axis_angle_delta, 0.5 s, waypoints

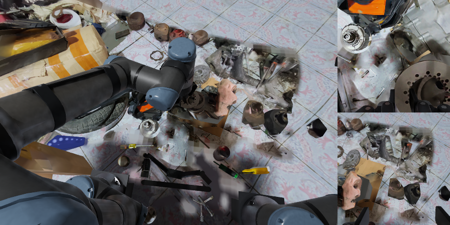R 376 -361 664, 45 -1 -89, -1 -100 1, 88. L 398 37 338, 0 0 -100, 64 -77 0, 23. Camera 74 3 1008, 37 11 -92, 14 -99 -7

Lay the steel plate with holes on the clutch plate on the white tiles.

left position: 13.5 6.1 0.1; rotation: 0.11 -0.22 0.97 22.0; gripper: 0.0
